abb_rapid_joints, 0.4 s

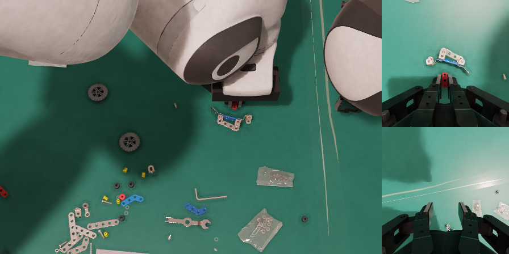R joints -21 -4 -11 -149 -1 145 76, 410 -231 149, 0 0 -100, -98 19 0, 40. L joints 9 40 -1 -104 0 144 86, 458 -83 23, 0 0 -100, -6 100 0, 8. Camera 51 -30 764, 42 2 -90, 5 -100 0
T_ROB_R: MoveAbsJ [-21.2,-4.2,-10.5,-149.2,-1.0,145.0,76.0], vmax, fine, tool0;
T_ROB_R: g_MoveTo 39.8;
T_ROB_L: MoveAbsJ [8.8,40.0,-0.7,-104.0,0.5,143.9,86.5], vmax, fine, tool0;
T_ROB_L: g_MoveTo 8.4;

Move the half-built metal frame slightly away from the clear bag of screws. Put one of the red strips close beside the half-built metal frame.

T_ROB_R: MoveAbsJ [-21.2,-4.0,-10.5,-149.1,-1.0,145.0,76.0], vmax, fine, tool0;
T_ROB_R: g_MoveTo 40.2;
T_ROB_L: MoveAbsJ [8.8,39.8,-0.8,-104.1,0.5,143.7,86.5], vmax, fine, tool0;
T_ROB_L: g_MoveTo 4.9;
